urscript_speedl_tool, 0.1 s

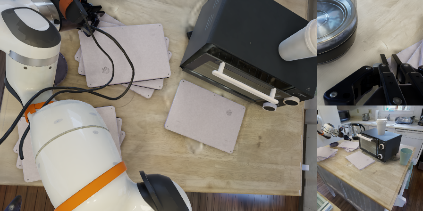R 4 700 335, 69 57 45, 54 1 -84, 14. Camera 735, 26 96 8, 97 -26 0

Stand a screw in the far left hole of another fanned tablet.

speedl(in_tool([-0.010, 0.002, -0.065, -0.01, -0.56, -0.02]), a=5)
rq_move(213)
